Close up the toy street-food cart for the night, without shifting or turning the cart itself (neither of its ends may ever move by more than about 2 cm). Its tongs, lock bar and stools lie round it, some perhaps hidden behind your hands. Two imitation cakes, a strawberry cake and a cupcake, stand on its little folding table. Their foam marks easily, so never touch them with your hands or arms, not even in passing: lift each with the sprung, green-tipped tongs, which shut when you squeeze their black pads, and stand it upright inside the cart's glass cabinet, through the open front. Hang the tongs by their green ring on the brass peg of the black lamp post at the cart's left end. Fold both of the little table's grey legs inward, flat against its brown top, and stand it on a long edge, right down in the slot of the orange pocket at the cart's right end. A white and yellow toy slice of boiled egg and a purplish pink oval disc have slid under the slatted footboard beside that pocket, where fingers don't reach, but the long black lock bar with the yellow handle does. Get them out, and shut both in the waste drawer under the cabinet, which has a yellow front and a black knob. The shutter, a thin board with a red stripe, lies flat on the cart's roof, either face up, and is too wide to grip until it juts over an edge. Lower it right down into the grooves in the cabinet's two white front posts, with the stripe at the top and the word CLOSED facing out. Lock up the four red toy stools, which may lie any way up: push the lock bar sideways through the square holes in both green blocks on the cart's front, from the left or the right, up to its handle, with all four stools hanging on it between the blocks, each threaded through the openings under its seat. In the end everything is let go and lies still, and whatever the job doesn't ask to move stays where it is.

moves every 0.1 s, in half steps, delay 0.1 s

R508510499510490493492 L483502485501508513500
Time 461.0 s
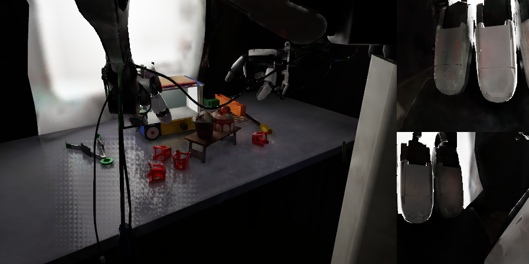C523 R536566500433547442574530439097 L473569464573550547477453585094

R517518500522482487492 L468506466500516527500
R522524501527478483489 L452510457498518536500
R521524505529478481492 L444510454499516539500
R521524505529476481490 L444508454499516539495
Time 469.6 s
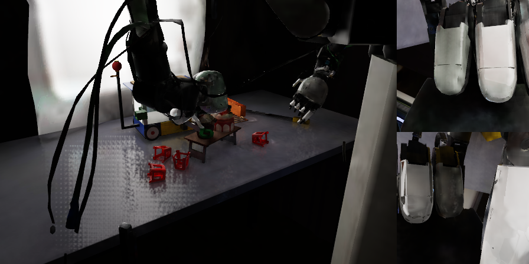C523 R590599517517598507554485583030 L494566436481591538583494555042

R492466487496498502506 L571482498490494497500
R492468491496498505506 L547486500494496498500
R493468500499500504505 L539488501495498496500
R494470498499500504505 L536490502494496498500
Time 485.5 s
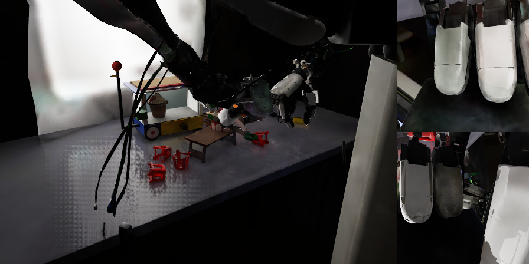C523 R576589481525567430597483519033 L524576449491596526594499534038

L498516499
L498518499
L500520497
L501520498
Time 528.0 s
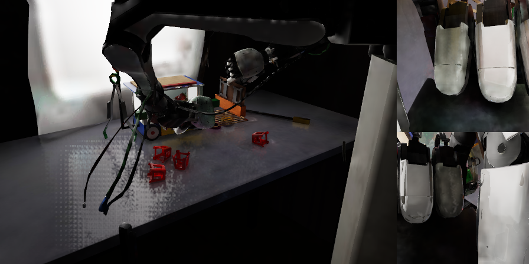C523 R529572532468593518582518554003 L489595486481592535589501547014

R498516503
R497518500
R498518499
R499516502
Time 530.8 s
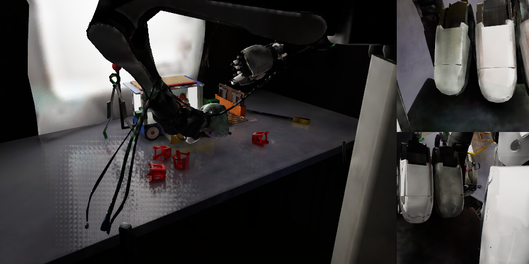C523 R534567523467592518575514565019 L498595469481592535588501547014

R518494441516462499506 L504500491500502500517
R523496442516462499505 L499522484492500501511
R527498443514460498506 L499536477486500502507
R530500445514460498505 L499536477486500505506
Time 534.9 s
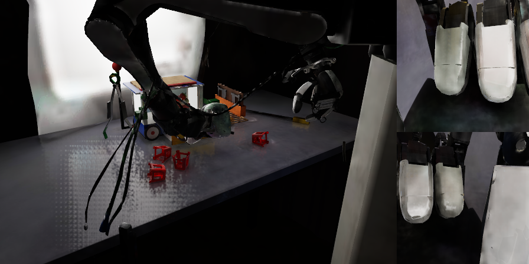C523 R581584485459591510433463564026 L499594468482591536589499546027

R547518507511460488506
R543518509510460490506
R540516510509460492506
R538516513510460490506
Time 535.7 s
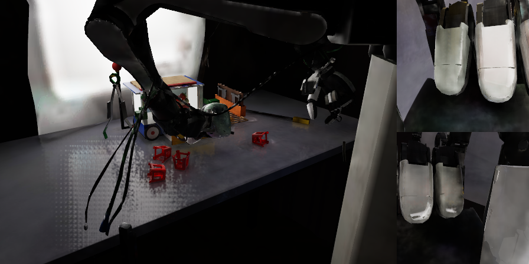C523 R597589491467594503407467514029 L499594468482591536589499546027

R521510523508460489506
R517510525507460490506
R511510525507460490506
R507508528507460490506
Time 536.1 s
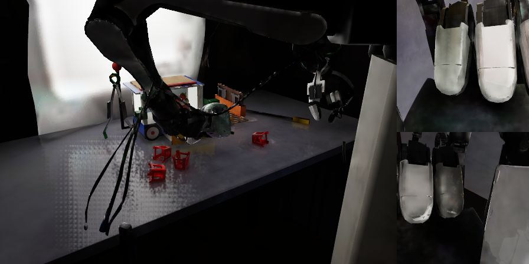C523 R602591497474597500404474487030 L499594468482591536589499546027

R503508527507458490506
R499506529507458490505
R490506530509460492506
R486504529509460492506
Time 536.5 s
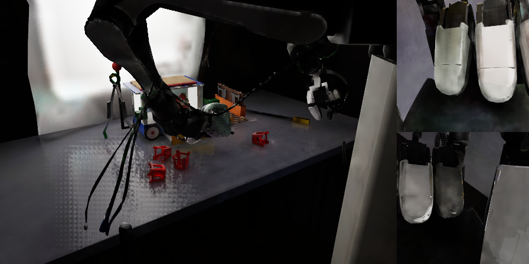C523 R603592503481598499410482460031 L499594468482591536589499546027

R479504529509460492506
R473502530509460492506
R465502527508460493506
R466500522506466495506
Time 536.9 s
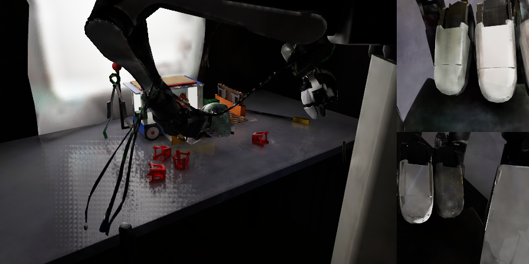C523 R600592509488599501423491437033 L499594468482591536589499546027

R471500516505474496505
R473500513507480498506
R476500509504484498505
R478500506503486500505
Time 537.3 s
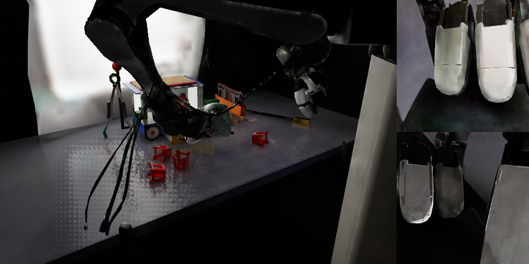C523 R596591513491600503434496425034 L499594468482591536589499546027

R481500506503488500505
R484498505504488498505
R481500506504488498505
R482500504503488500505
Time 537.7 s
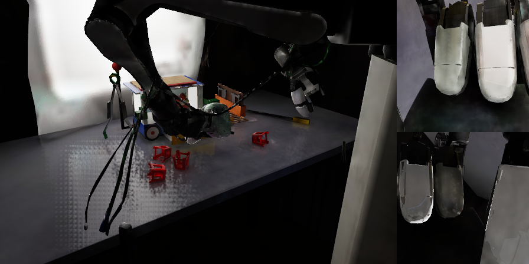C523 R593591515492600505440499420034 L499594468482591536589499546027

R487500501500492500505
R494500498500496500505
R496500499
R494502498
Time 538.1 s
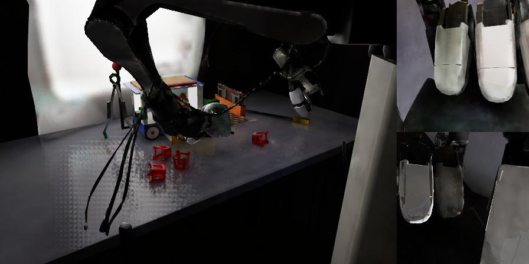C523 R592591515493600506444501417035 L499594468482591536589499546027

R496502499
hold
hold
hold
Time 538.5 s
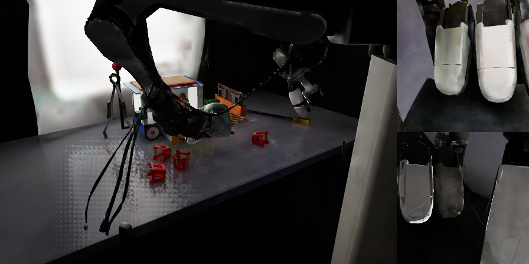C523 R592591515493600506444500417035 L499594468482591536589499546027

R500512500 L502478494
R498524499 L505458489
R500532497 L505440486
R501532498 L502438487
R503522500 L497458490
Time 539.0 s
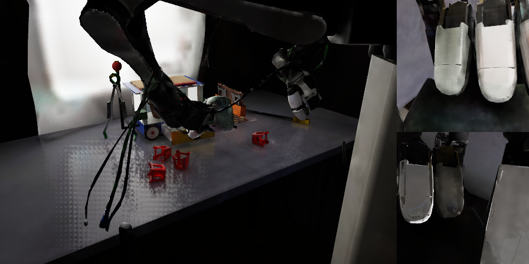C523 R591595515492599506444500417035 L501588466483592536589499545027

R502522501 L494478495
R502526501 L494492498
R503520500498502499463 L496496499
R503510500498502499463
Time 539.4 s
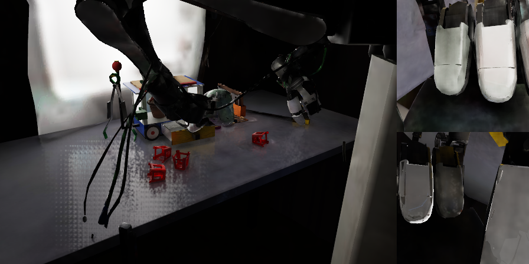C523 R591599515492599506444500417030 L501584465482592536589499546027

R505504504500500500477
R505502504500500500490
R504502501500500500490
R504502501501500498490
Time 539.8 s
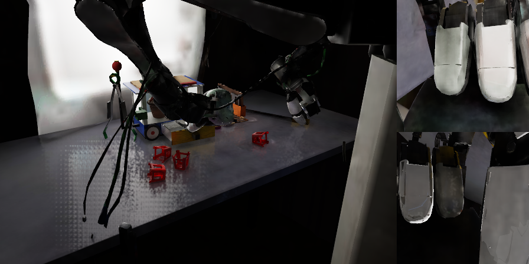C523 R591600515492600505444500417014 L500584465482591536589500546027

R507494498
R512486494
R510482493
R507486498
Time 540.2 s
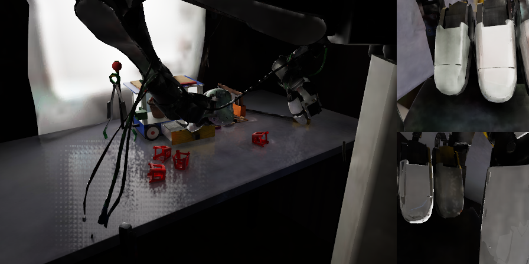C523 R592599514492600505445500417014 L500584465482591536589500546027

R507488498
R505486496
R506484495
R507482498
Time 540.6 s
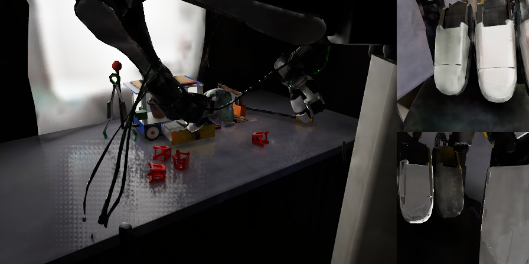C523 R593597513492600505444500417014 L500584465482591536589500546027

R506486499
R502492501
R500496500
hold
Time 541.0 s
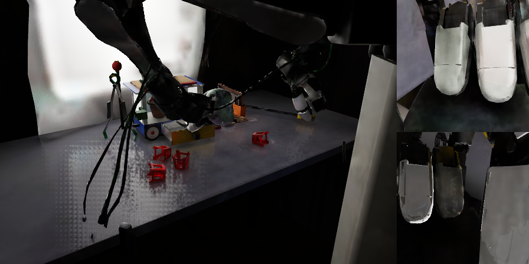C523 R594595513492600506444500417014 L500584465482591536589500546027

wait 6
R524504515500486500490
R549508531500470500490
R569508541500462500490
R575506543501460498490
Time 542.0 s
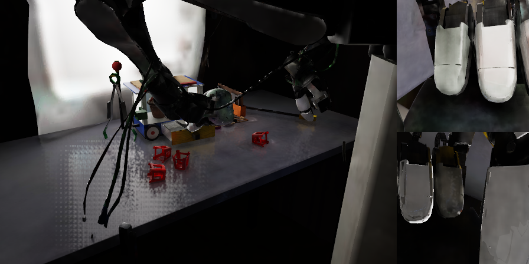C523 R598597516490599504455499411014 L500584465482591536589500546027

R557504544500460497490
R541504542500460497490
R512502544501460498490
R497502545501458496490
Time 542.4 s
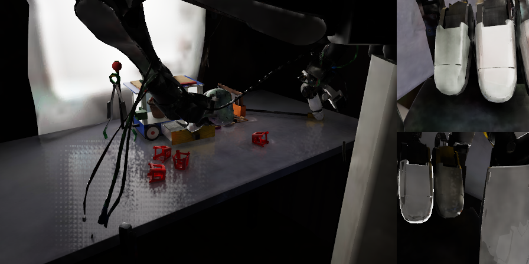C523 R606598524489599502480500402014 L500584465482591536589500546027

R474502545500462497490
R461502543500466497490
R444502536500470500490
R430502531500474503490
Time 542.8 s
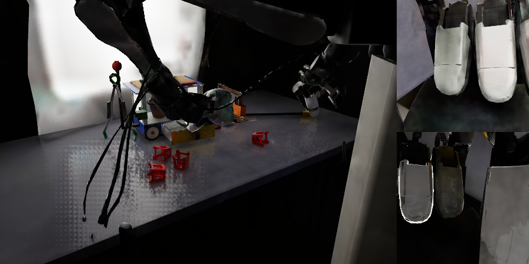C523 R602598532491600500505500400014 L500584465482591536589500546027

R448504517499484502490
R447504515499484502490
R439504519499480502490
R451502516500486503490
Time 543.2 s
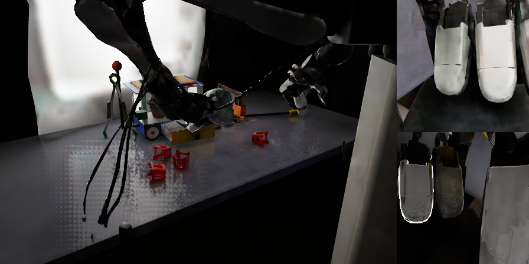C523 R591598536491600498519500402014 L500584465482591536589500546027

R449504512499488502490
R440504511500486500490
R423502513500484503490
R423504510499482502490
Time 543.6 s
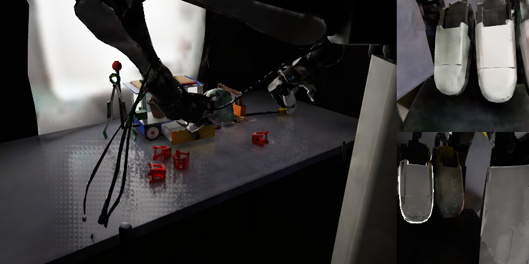C523 R581598539491600498528500404014 L500584465482591536589500546027

R454506498499484502490
R488506486499488502490
R511504478498490499490
R520500480500490497490
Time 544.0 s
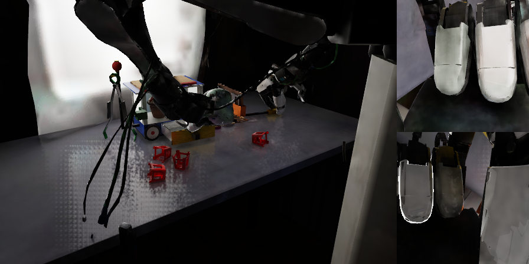C523 R572599538489599496537500407014 L500584465482591536589500546027

R520498480501488498490
R521500478501488498490
R521502478500488497490
R520500480500486497490
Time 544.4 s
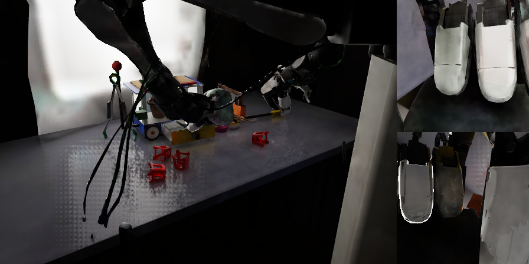C523 R575599534489599496544501410014 L500584465482591536589500546027

R520500480500486497490
R521500478501486496490
R521500478500486497490
R519502477500486497490
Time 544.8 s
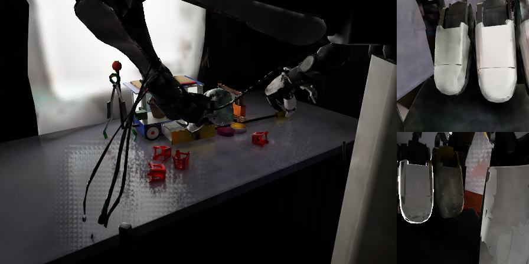C523 R578598530489599495551501414014 L500584465482591536589500546027

R521500478501486496490
R521500478500488497490
R521500478501488498490
R519500481502488497490
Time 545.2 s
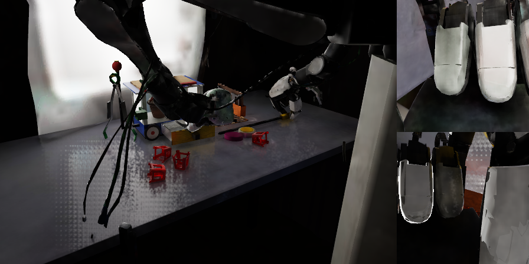C523 R581599525490599493558500418014 L500584465482591536589500546027

R515500486502490497490
R513500492500504497490
R517502497500514497490
R515502496500520500490
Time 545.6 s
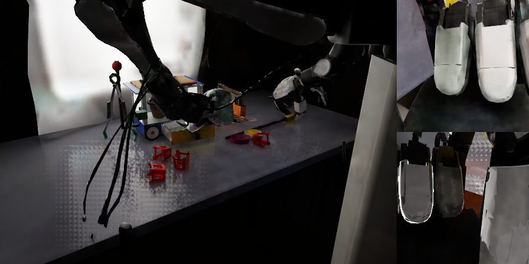C523 R584599523492599494559500420014 L500584465482591536589500546027

R511502495500520503490
R508504493499516502490
R508508493498512499490
R504506495500508500490
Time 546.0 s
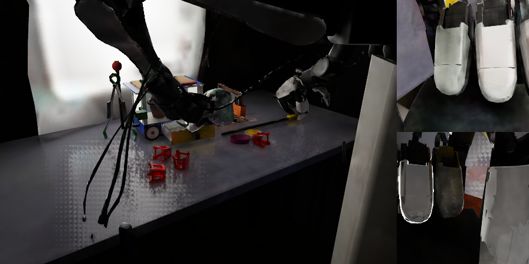C523 R587599523492600495549500413014 L500584465482591536589500546027

R501504496
hold
hold
hold
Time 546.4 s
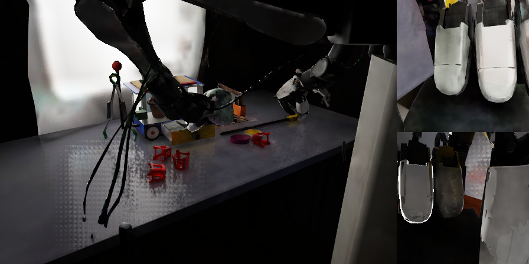C523 R587599523491600496547500412014 L500584465482591536589500546027

R498502499498500499527 L523494519492498494507
R500502500498500499527 L546488539484494488507
R498500499499500502520 L560478557485494487506
R500480500500500500513 L571472559487494488509
R500458500500498500509 L569472561486490492509
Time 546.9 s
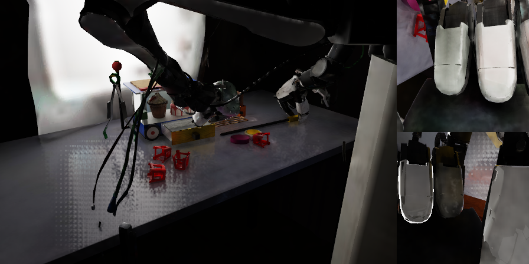C523 R587599522491600495547500412027 L507583470487596524586499551030

R499448502499500502507 L563472556486490495508
R497448500496508505505 L563470559490482497511
R492452497492516511505 L561468562490472500510
R489462492484522518500 L559476551490466500512
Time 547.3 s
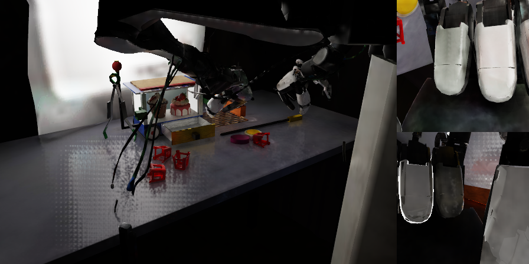C523 R586591522489599494545499411030 L515579480488599511578502562036

R489470492482526521500 L556478546497466500510
R490474493479530522500 L545488533501464498511
R488474493479530522500 L541498522500464493509
R484474491479530525500 L536506512500464493510
